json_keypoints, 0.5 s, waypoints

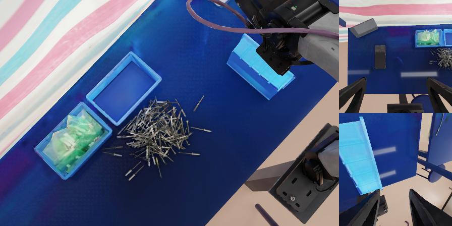R 213 -344 160, -10 -37 -92, -9 -92 38, 43. L 273 274 318, 48 0 -88, -2 -100 -1, 90. Camera 196 29 959, 13 -14 -98, -73 -68 0
{"right": {"points": [225.1, -299.5, 270.9, 215.8, -315.4, 148.2, 210.2, -373.5, 172.4]}, "left": {"points": [214.8, 273.5, 423.0, 271.7, 219.1, 317.2, 273.8, 328.6, 318.7]}}

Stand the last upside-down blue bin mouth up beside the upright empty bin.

{"right": {"points": [210.6, -364.7, 275.6, 204.9, -349.1, 153.3, 170.3, -394.7, 162.9]}}
